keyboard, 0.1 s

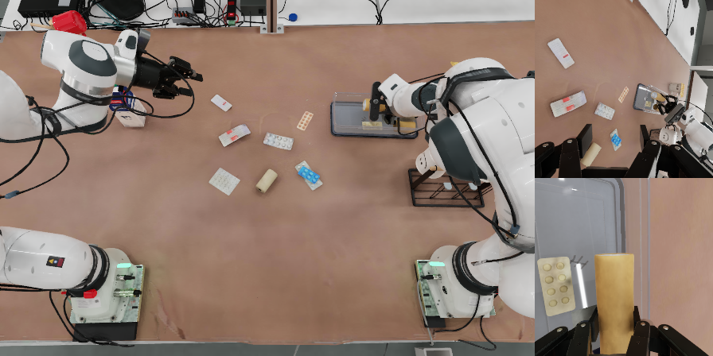R 408 982 650, 5 86 51, 4 -52 86, 41. L -220 749 569, 74 64 20, 61 -77 18, 63. Camera 1038, -2 93 36, 100 2 0

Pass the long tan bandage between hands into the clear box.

R> x40 L> x1
